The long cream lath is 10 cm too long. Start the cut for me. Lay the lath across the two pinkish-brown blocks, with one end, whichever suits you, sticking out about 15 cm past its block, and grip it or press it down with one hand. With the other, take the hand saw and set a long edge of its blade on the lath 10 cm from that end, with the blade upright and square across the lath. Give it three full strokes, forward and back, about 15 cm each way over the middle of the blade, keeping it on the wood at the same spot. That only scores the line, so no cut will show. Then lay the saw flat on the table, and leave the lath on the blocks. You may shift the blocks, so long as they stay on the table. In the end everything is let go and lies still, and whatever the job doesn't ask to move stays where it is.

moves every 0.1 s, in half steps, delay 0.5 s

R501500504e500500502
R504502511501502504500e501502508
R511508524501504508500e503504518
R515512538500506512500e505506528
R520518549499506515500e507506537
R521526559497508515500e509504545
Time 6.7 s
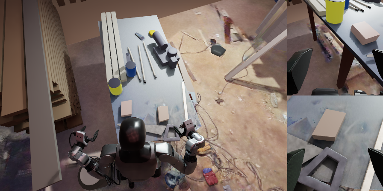C561 R560729326465558574592504540082e563725265 L421731320531528591595495469082e440739257

R525538567493510516500e508504551
R524546573488512514500e509502557
R523556577484512511500e508498562
R522564575481512508500e506494564
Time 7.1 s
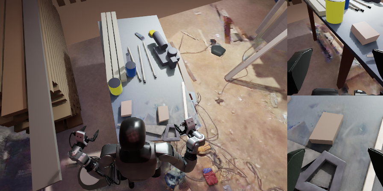C561 R562731331464555575592509537082e564725267 L421731320531528591595495469082e440739257

R522570571476514503500e504490564
R524570565475514497500e502486565
R527570558472516491500e502482563
R534568549473516485500e499478559
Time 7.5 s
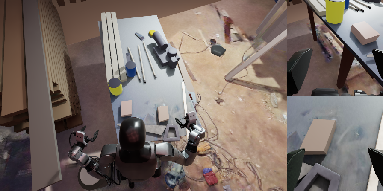C561 R566737343464555575593520530082e565726277 L421731320531528591595495469082e440739257

R540562539472516481500e498476555
R544552528473516477500e498474551
R548542519475516474500e496472545
R551532513479514474500e497474539
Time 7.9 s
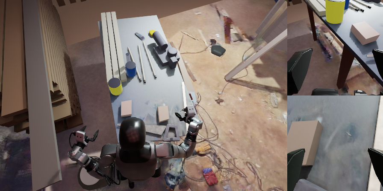C561 R569749355469564570595526519082e565725288 L421731320531528591595495469082e440739257

R551520509483512475500e496476533
R546510506487512476500e497478527
R538502505490508481500e498482521
R524494508496504489500e499486515
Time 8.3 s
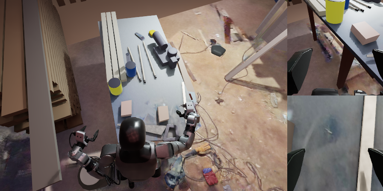C561 R576760361482578560598518505082e565721298 L421731320531528591595495469082e440739257

R512490510501502494500e500490510
R508486509503500493500
R504482511506498497500
R500482512
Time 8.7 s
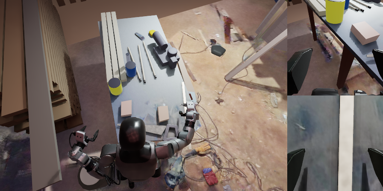C561 R583765361498586550600505496082e564718303 L421731320531528591595495469082e440739257

R500484512
R498488511
R498490509
R499494506
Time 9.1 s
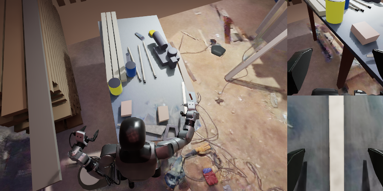C561 R586766360502588548600501494082e564717304 L421731320531528591595495469082e440739257

R499496504
hold
hold
hold
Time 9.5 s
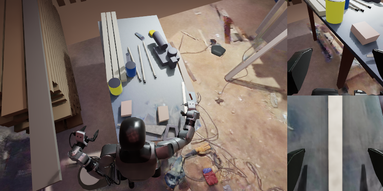C561 R586765361502587549600501495082e564716304 L421731320531528591595495469082e440739257

R502506498498502500468
R500510498498502500468
R500512500500500500479
R496512501
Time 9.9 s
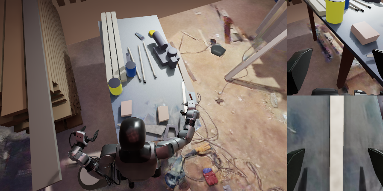C561 R586764362502587550600501495082e564716304 L421731320531528591595495469082e440739257

R498512500
R498514498
R498512500
R498514500
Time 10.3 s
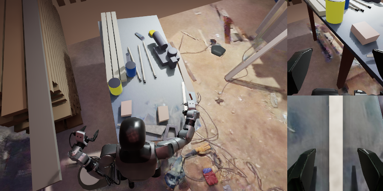C561 R586765362502587550600501495052e564716304 L421731320531528591595495469082e440739257

R498514500
R500512500
R500510500
R500510500
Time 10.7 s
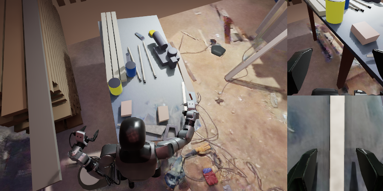C561 R586766362501587550600501495050e564717304 L421731320531528591595495469082e440739257

R498512500
R498512500
R500510500
R500506500
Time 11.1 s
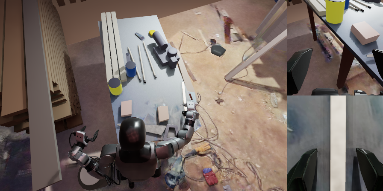C561 R586768362501587550600502495050e564718305 L421732320531528591595495469082e440739257

R498504500498500498490
R498504498498500498490
R498504498498500498494
hold
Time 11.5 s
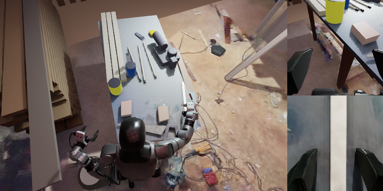C561 R585769362501586550600502495050e563718305 L421732320531528591595495469082e440739257

R500504498
hold
R500502498500500500460
R498502498500500500460
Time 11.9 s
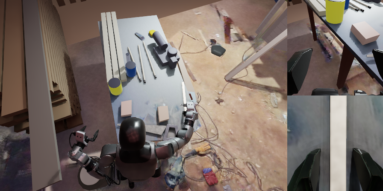C561 R586769362502587550600501495040e563718305 L421732320531528591595495469082e440739257

R498502498500500502474
R498502498498500502481
R498502498498500502481
R500502498498500502481
hold
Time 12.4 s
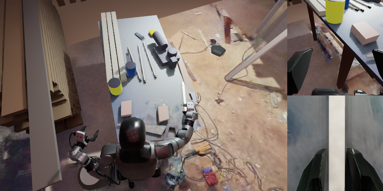C561 R586769362503587550600500495023e563718305 L421732320531528591595495469082e440739257

hold
hold
hold
R500498498 L502500502
